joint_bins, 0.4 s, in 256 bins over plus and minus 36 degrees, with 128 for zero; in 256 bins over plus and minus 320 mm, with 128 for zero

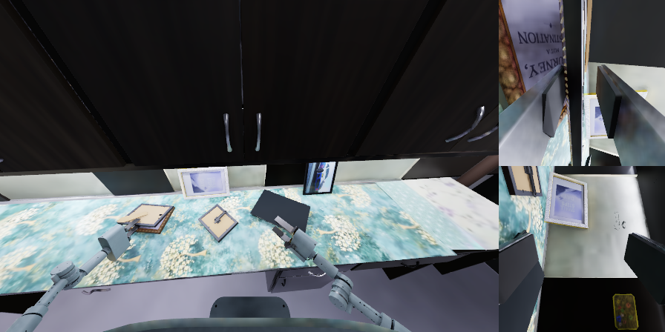R joints 112 -56 -140 -97 -146 12 85, 460 -133 200, 71 71 0, 0 0 100, 88. L joints -81 -65 74 -85 -116 21 3, 540 664 73, 95 -9 -31, 31 -3 95, 29. Base. Camera 120 1 857, 77 0 -64, 0 -100 0

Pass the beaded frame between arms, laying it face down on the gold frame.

128 128 128 128 128 128 128 255 137 153 152 116 132 100 98 174 128 128 128
